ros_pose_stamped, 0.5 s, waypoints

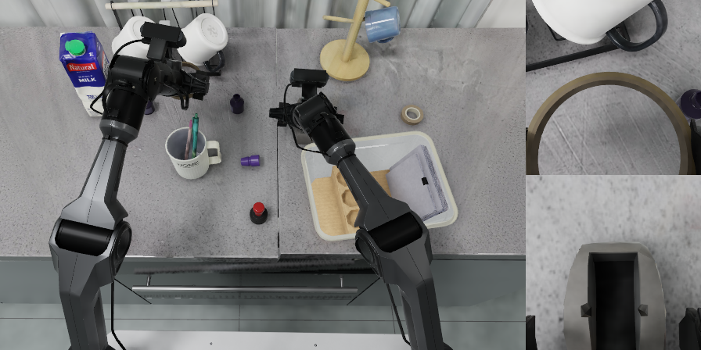R 548 -87 36, 55 0 -83, -5 -100 -3, 74. L 548 178 160, 61 -14 -78, -22 -98 1, 79. Camera -3 8 849, 44 0 -90, 1 -100 1
right_pose: {position: {x: 0.5480, y: -0.0873, z: 0.0363}, orientation: {x: -0.957, y: 0.027, z: -0.289, w: 0.007}}
right_gripper: {position: 0.0735}
left_pose: {position: {x: 0.5475, y: 0.1785, z: 0.1599}, orientation: {x: 0.937, y: -0.104, z: 0.330, w: 0.040}}
left_gripper: {position: 0.0789}

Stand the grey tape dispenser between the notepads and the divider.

right_pose: {position: {x: 0.5504, y: -0.0907, z: 0.0348}, orientation: {x: -0.957, y: 0.027, z: -0.287, w: 0.005}}
right_gripper: {position: 0.0685}
left_pose: {position: {x: 0.4837, y: 0.1752, z: 0.2007}, orientation: {x: 0.936, y: -0.108, z: 0.333, w: 0.043}}
left_gripper: {position: 0.0739}
